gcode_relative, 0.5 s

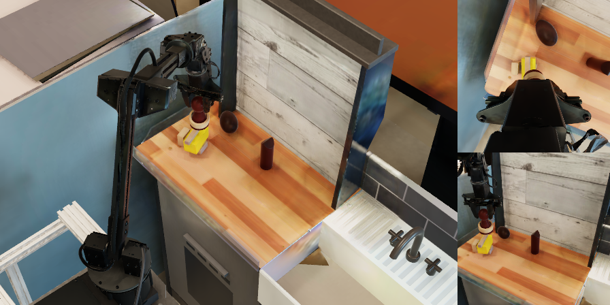R 335 230 138, 11 6 -99, 44 -90 -1, 30. Camera -250 -575 1088, 42 52 -74, 77 -63 0

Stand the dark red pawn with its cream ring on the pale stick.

G91 G1 X2.8 Y10.9 Z-10.9 A0.2 B0.6 C0.3 S17.2
